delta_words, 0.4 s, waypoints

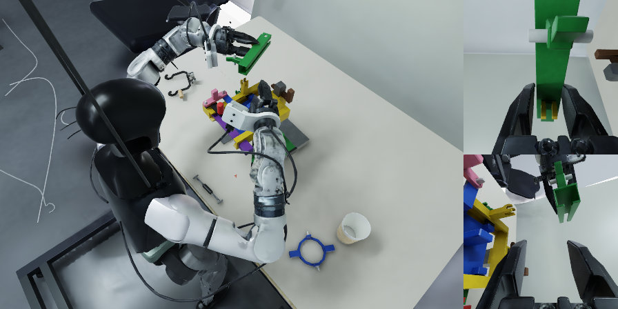R 67 493 475, -7 7 100, 26 -96 8, 40. L 55 463 589, 93 -3 -37, 3 100 -1, 26. Camera 824, 0 85 52, 100 0 0

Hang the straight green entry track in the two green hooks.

R left 21 up 33 away 33 tipaway 4 cw 1 tipright 17 open 1 L right 0 tipaway 0 close 26
